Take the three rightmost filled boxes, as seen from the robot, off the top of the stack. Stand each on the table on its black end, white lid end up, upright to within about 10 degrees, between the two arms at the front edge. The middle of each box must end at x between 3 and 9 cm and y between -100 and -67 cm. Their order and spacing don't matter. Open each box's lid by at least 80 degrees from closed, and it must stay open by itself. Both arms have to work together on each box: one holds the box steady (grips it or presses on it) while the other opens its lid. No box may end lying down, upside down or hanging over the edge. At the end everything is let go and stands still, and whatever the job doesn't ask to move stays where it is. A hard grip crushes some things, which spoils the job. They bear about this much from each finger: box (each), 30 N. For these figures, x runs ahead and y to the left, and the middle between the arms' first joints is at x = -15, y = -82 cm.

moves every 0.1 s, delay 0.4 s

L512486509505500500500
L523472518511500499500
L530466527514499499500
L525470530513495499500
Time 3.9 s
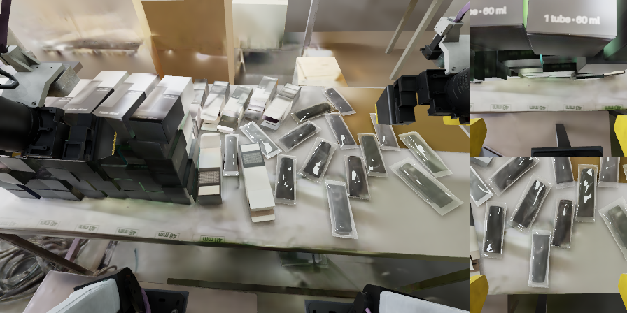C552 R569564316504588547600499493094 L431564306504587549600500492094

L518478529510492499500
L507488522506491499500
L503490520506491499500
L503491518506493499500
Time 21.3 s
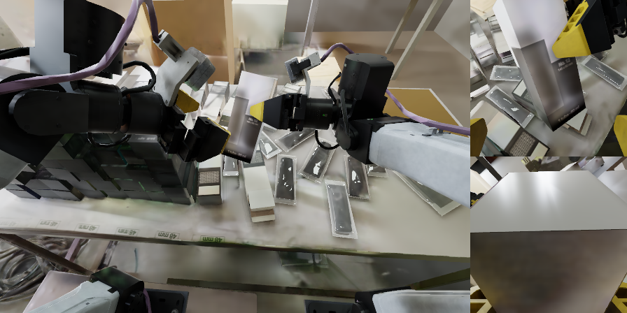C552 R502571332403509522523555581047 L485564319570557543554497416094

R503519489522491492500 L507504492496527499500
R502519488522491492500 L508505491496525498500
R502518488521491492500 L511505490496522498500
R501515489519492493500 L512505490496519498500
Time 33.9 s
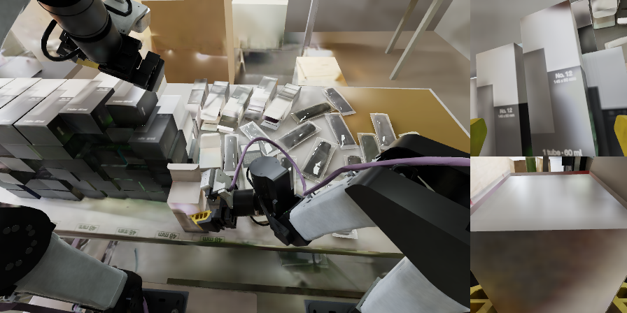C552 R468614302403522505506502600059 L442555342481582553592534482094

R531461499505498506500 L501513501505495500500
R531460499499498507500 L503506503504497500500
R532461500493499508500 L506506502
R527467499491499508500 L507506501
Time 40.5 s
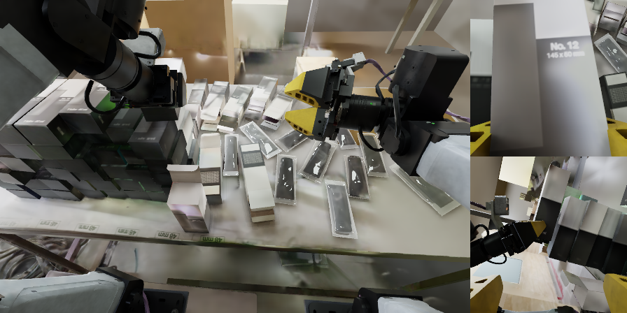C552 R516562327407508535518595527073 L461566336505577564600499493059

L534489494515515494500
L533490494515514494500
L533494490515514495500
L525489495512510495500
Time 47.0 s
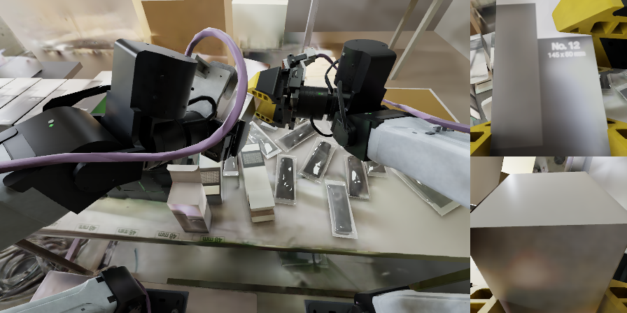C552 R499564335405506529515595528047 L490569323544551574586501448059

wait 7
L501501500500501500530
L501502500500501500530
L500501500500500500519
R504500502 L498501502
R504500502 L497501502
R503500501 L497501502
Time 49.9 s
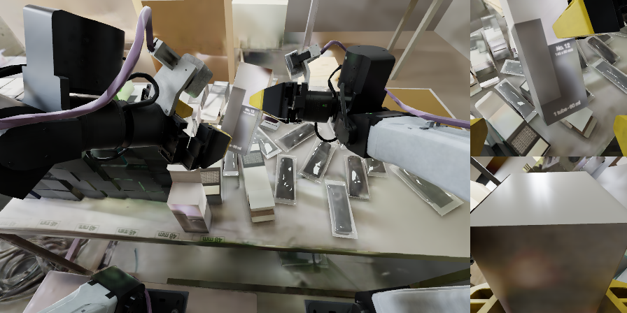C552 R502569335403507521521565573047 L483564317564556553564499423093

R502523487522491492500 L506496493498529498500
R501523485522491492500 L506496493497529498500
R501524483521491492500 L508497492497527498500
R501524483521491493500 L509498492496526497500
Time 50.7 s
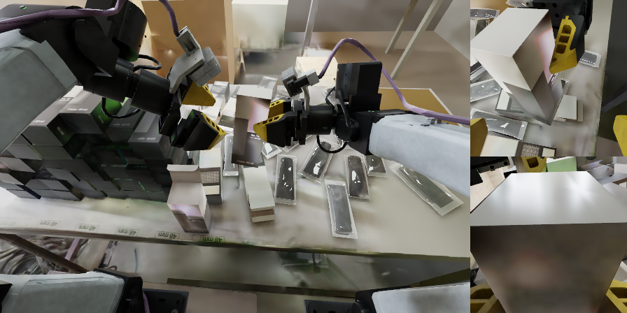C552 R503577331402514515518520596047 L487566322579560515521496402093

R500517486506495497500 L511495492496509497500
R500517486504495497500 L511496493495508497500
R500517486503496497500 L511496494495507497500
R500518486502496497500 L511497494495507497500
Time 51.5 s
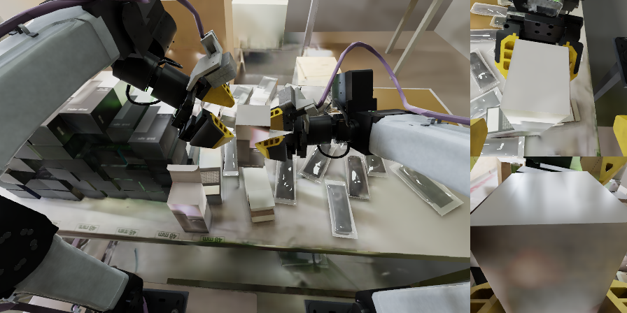C552 R504582327403519512508482598047 L493569324580560495497496400093

R499512490492499500500 L503493493495501497500
R499512490491499500500 L503493493495501497500
R499510491492499500500 L502495494496501497500
R500506493494499500500 L501497496496501498500
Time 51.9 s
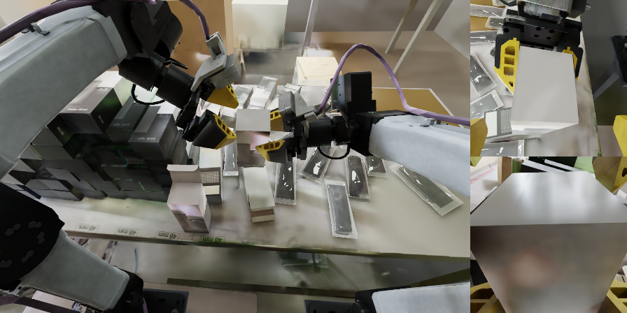C552 R504583326403520512507478597047 L494569323579560494495496400093

R500504495496499500500 L501499498
R500501497
hold
hold
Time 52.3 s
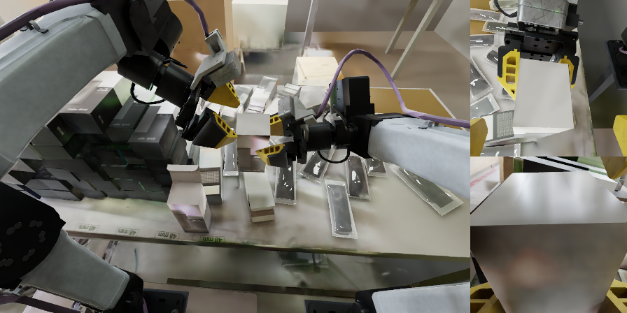C552 R504586325403521510507483598047 L495568322581558491494493400093

hold
hold
hold
hold
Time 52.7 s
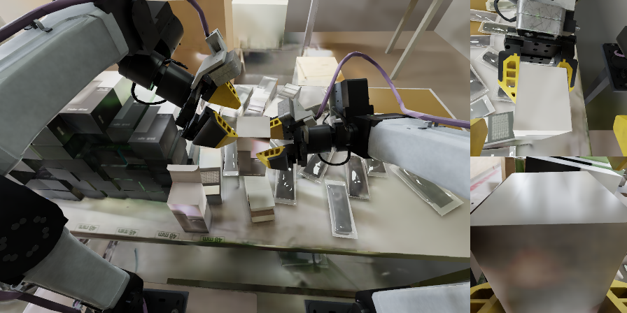C552 R504587324403522510507486599047 L495568322581558489494491401093

hold
hold
hold
hold
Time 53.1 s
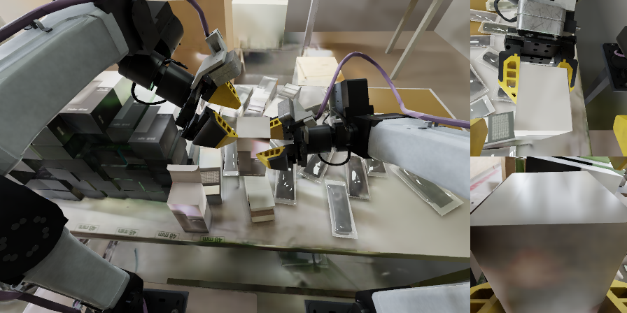C552 R504587324403522509506485599047 L495568322581558489493491401093

L507511504
L514523507501500499500
L519531510
L520532512500500499500
L514518519
L509510524
L505505525
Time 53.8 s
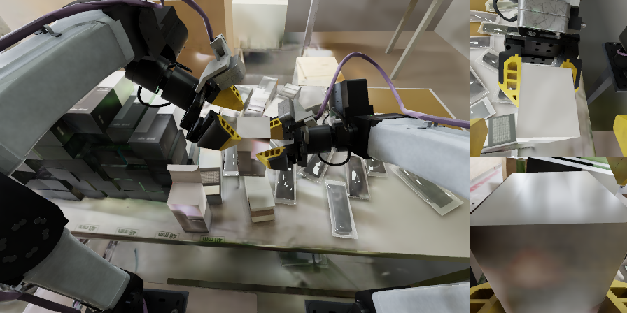C552 R504587324403521509506486599047 L498573322581557488492491401093

L503499525
L502498516
L500499513
R498502497 L499500511503499500500
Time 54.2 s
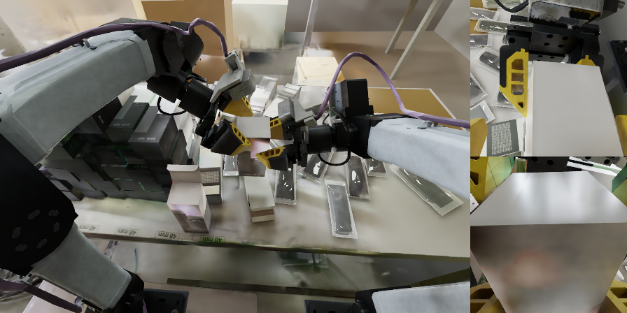C552 R504587324403521509506485599047 L502577326581557488491491401093

R498502497 L500500511504499500500
R498502497 L499497510504499500500
R498502497 L499494510504499499500
R498502497 L499491509504499499500
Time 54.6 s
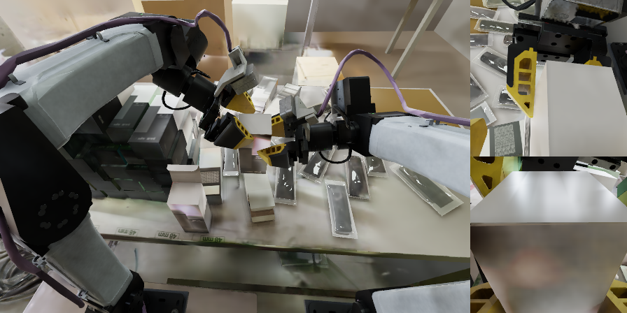C552 R505586325403521511507485599047 L503577328581557485491488401093

R498502497 L499489509503498500500
R499502497 L499489508503498500500
R499502497 L499489508
R499501498 L499490509
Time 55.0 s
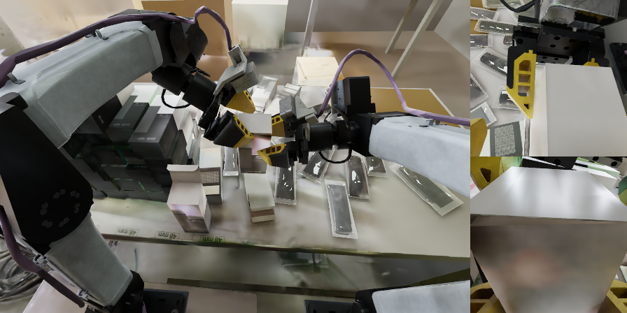C552 R505586325403521511507485599047 L503576328581557485490488401093

L499490510
L499493514
R501498501 L498497516
R502498501 L497501515497498502500
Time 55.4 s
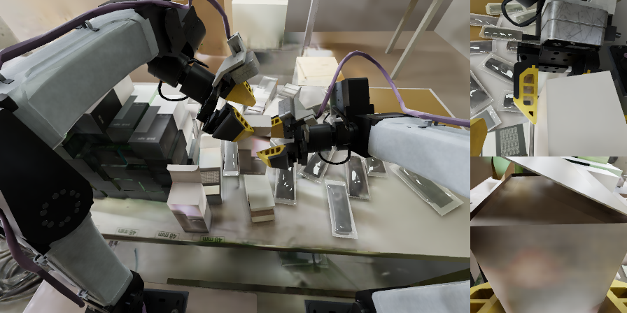C552 R504587325403522510507485599047 L503571329582556487490491401093

R503498502 L496504512496498502500
R503499502 L496504508496499502500
R503499502 L497502507497499502500
R502499502 L497502507497499502500
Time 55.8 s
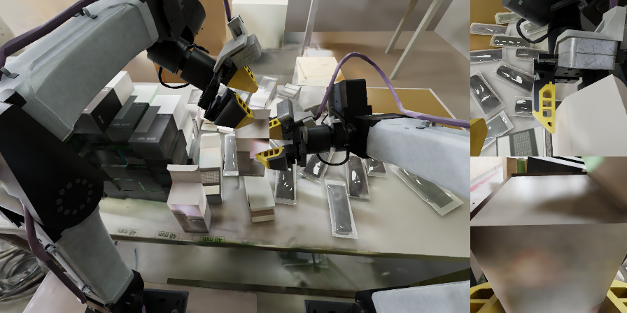C552 R504587324403521509506485599047 L504566334583555490491495401093

L496502507497499502500
L496503507497499502500
L496504505497499502500
L496505501496500502500
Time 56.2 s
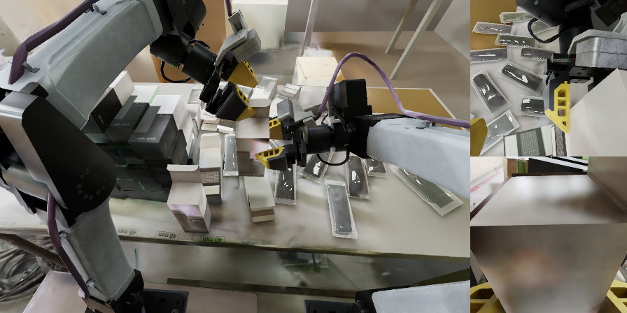C552 R504587324403521508505485599047 L504566337582556490491495401093

L496505499497500502500
L496505499497499502500
L496505499497499502500
L496505499497499502500
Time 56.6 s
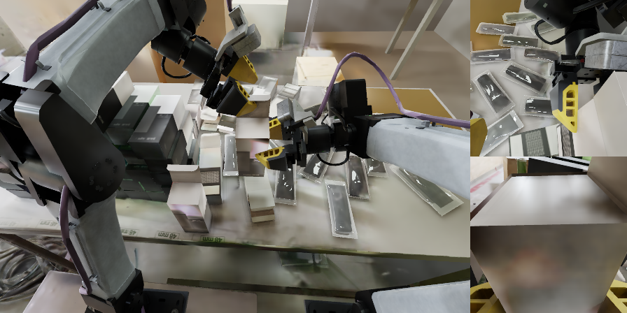C552 R504587324403521508505485599047 L504565339582556490491495401093

L496505499497499502500
L497504500
L498504500
L499503500
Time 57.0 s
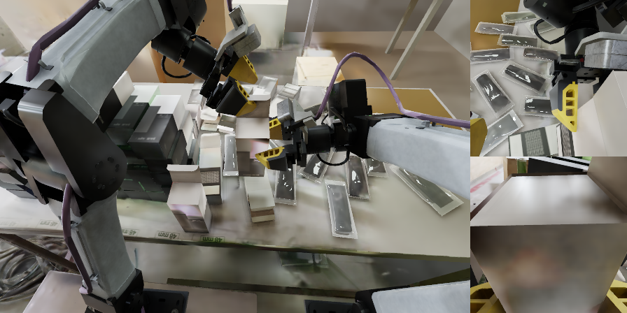C552 R504587324403521509505485599047 L504565339582556489491494401093

L500503501
L500502501
hold
hold
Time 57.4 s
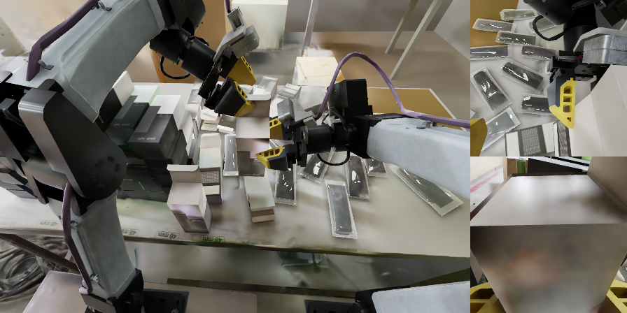C552 R504587324403521509506485599047 L503566339582556488491492401093

hold
hold
hold
L494500496
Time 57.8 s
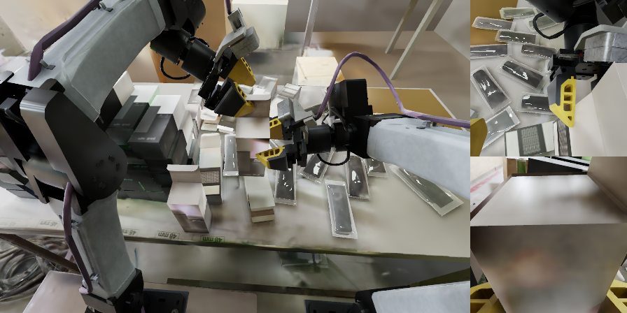C552 R504587324403521509506485599047 L503567339581557488492492401093

L488501493
L473499492500497500500
L462492490501494500500
L464484489503494500500
R495506487497500501500 L466478488504490502500
R490513474495500501500 L469480487504487505500
R490514474495500501500 L477485489502489505500
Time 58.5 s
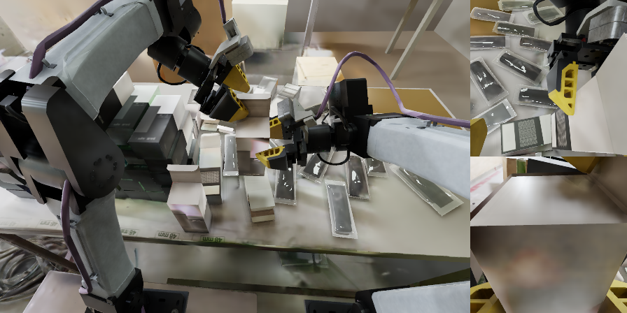C552 R504586324403521509506485599047 L497571339581558489495487401093

R487518471493499501500 L477486493502487506500
R485519471492500501500 L478487496502485507500
R485522470491500501500 L478489497501484507500
R479520471491500501500 L475487496502482508500
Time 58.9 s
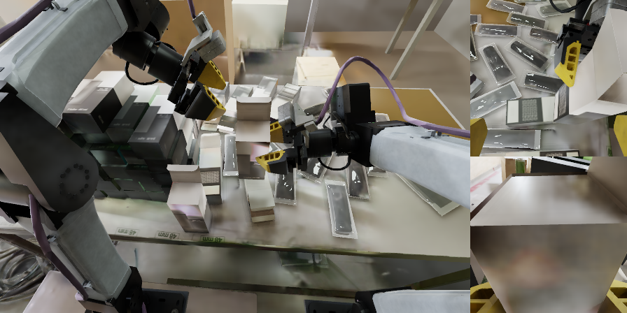C552 R503588318403521509506487599047 L486566337579561500507491401093

R473517476493501502500 L473485496502481508500
R474516481494501501500 L476487497501483507500
R476520486494502501500 L472487498501481508500
R477522493496503502500 L469487498501479509500
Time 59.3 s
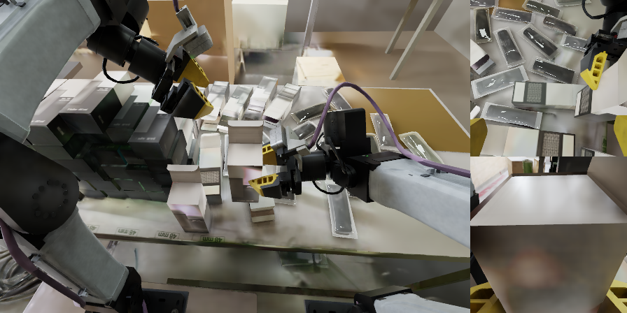C552 R499593309402521506505494600047 L480564336574566510521491403093

R484533496497503501500 L465484497502476511500
R490542499498503501500 L463481495503475511500
R497534503500503501500 L462479494503474511500
R498523503503502502500 L461479495503474512500
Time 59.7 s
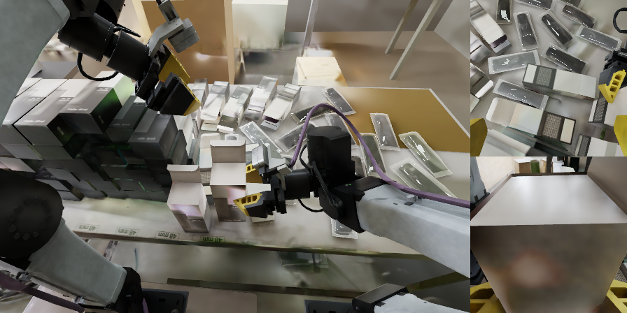C552 R490598302402521503503500600048 L472562336565572521538493408093

R499513502505502502500 L461480495503473512500
R499511500504501502500 L461481495503473512500
R500511497 L459483495503473512500
R500509497 L458483495503473512500
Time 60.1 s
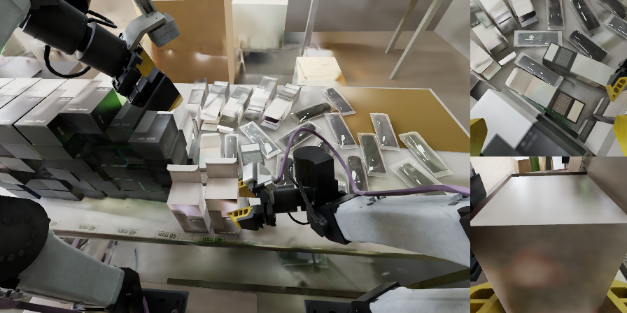C552 R488610301402522503504506600048 L461558336550579535559499419093

R500507496 L458485496504473512500
R500508496 L458487496504472512500
R500509495 L457489496504472512500
R500509495 L456490497505472513500
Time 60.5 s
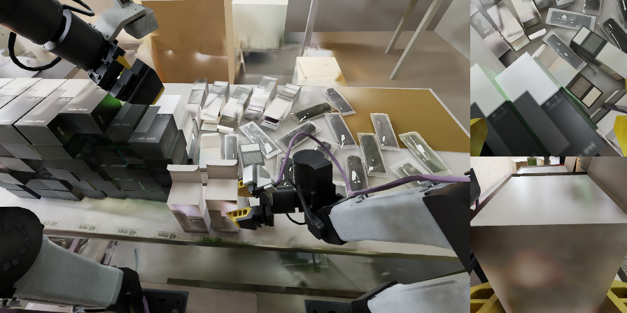C552 R488611302402520504505502600048 L450555335530584545576507435093

R501508496 L458491499505473512500
R500504498 L462492500505476511500
L467493501506479510500
L476493501506485507500
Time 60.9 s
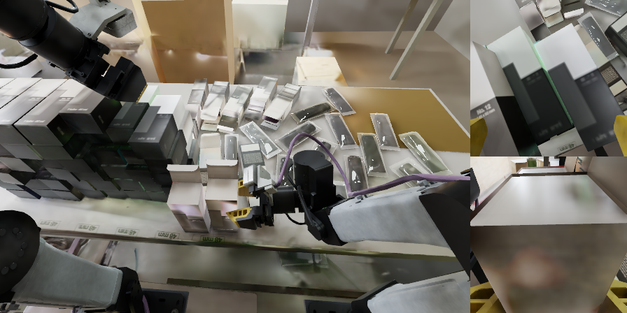C552 R488612302402520505505502600048 L439555335509587549588516455093

L480493501506487506500
L482490501507488505500
L483490501507489505500
L484490501507490505500
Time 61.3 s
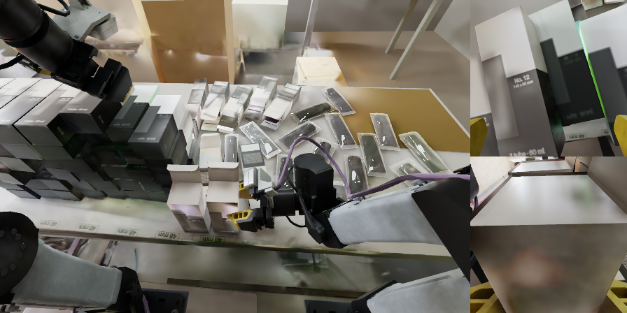C552 R488612302402520505506502600048 L431556335493587548593523470093

L484491501507490505500
L484490500506490505500
L484490500506490505500
L488489500507492504500
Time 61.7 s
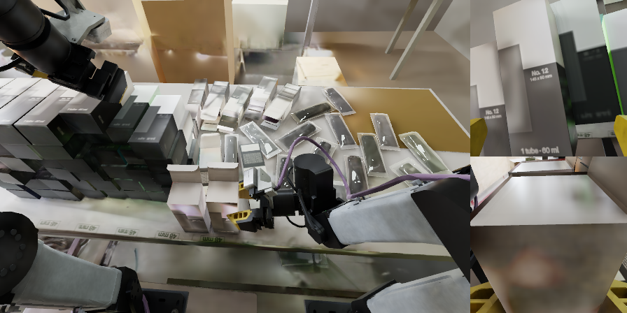C552 R488612302402520505506502600048 L427556335485587547594528479093

L491490501507494503500
L493490501506495503500
L494489500506496502500
L495489500506497502500
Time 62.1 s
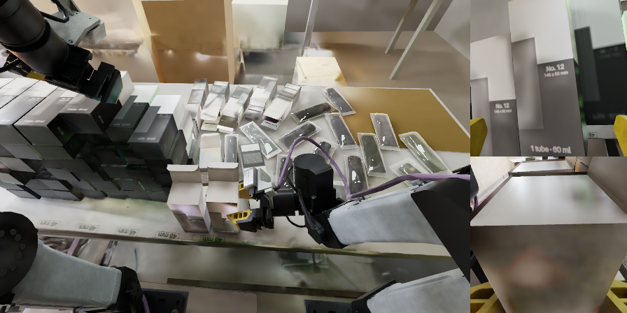C552 R488612302402520505506502600048 L424557335479586546594531485093

L495489500506497502500
L496490500506497502500
L497492500504498501500
L498496500
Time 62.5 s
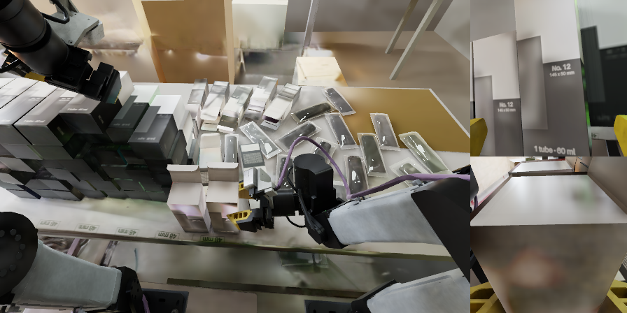C552 R488612302402520505506502600048 L423557335478586546594531486093

hold
hold
L501501502
L500501501
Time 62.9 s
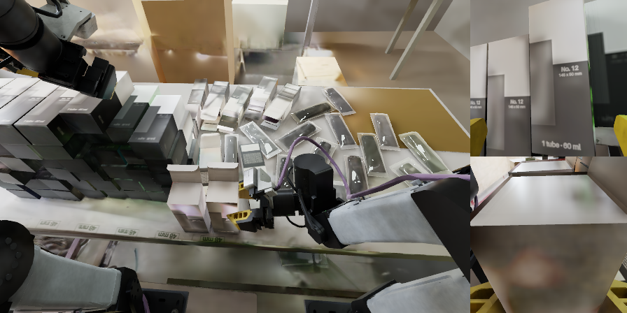C552 R488612302402520505506502600048 L422554335476583550594533490093

L501501501
hold
hold
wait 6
R500501500500500500532 L500510499
